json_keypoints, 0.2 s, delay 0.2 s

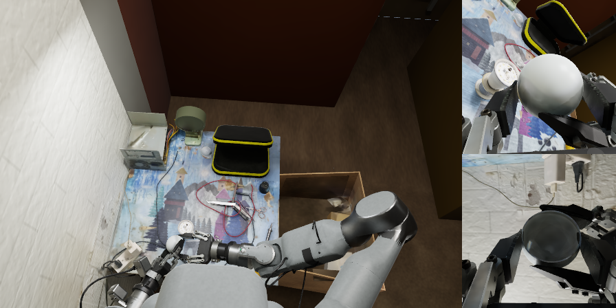R 270 148 165, 12 96 -26, -99 13 1, 57. L 275 147 162, 88 -36 -32, 4 -61 79, 57. Camera 9 -17 1295, 47 1 -88, 7 -100 2
{"right": {"points": [255.4, 33.2, 195.9, 307.9, 143.4, 164.9, 231.8, 153.1, 165.5]}, "left": {"points": [169.6, 190.2, 200.7, 276.1, 123.4, 192.5, 273.1, 170.3, 131.8]}}

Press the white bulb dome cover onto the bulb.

{"right": {"points": [254.1, 20.7, 198.2, 314.1, 130.2, 167.6, 222.6, 141.5, 167.5]}, "left": {"points": [169.5, 190.0, 200.7, 275.7, 127.7, 186.7, 273.3, 165.5, 137.5]}}
